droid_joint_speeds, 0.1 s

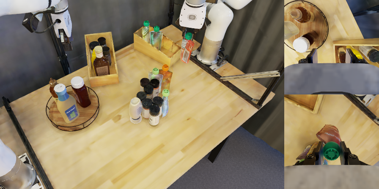R joints 164 52 -167 32 9 84 136, -9 -316 268, 1 -1 -100, -81 -58 0, 30. L joints 2 -1 28 75 0 75 -116, 247 128 292, 1 0 -100, 84 -54 1, 56. Camera -526 371 890, 49 -40 -78, -63 -77 0

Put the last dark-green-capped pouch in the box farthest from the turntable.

[-0.31, 0.23, -0.64, -0.13, -0.52, 0.14, -0.63, 0.85, 0.04, -0.42, 0.01, -0.39, 0.22, 0.00, 0.00, 0.36]
